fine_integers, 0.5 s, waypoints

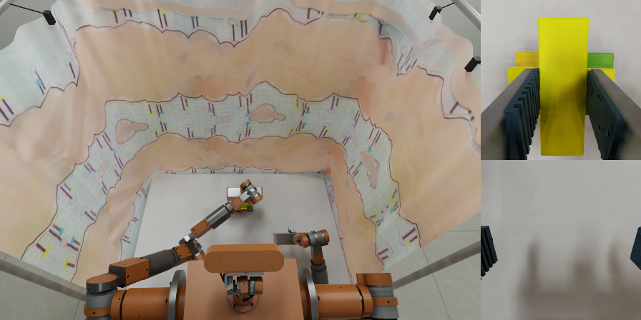R 326 -224 87, 38 0 -93, 0 -100 0, 87. L 521 -26 77, 26 0 -96, 0 -100 0, 28. Camera -118 19 1336, 57 -2 -82, -2 -100 1
32555,-22361,8673,-30777,-7,-6059,8710,52140,-2632,7738,31103,84,4183,2766

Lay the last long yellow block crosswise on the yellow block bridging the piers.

32563,-22360,8680,-30777,-2,-6063,8786,52032,-2609,6474,31101,96,4091,4755
